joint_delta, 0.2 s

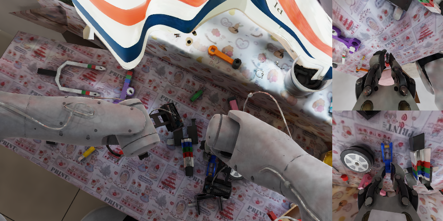R joints 12 -96 -56 -74 -107 -31 -28, 364 -13 23, -6 0 -100, -24 97 2, 14. L joints 34 -43 -10 -114 30 29 -80, 283 176 76, -1 3 -100, -60 -80 -2, 6. Camera 202 52 1030, 20 11 -97, 46 -89 0

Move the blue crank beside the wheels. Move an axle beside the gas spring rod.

R498500501500501500500486 L474483555532478498500494
